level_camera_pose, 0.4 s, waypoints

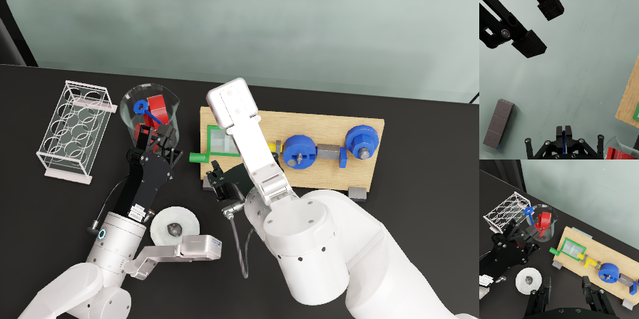R -5 710 344, -27 67 69, 90 -7 42, 42. L -107 772 422, 37 -20 91, 40 92 4, 4. Camera 1007, 0 90 44, 100 0 0
R499678336473567569590493542042 L473693356537480591540592504004

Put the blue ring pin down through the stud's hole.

R497677336472567569590492544041 L490694340557472578503595532000
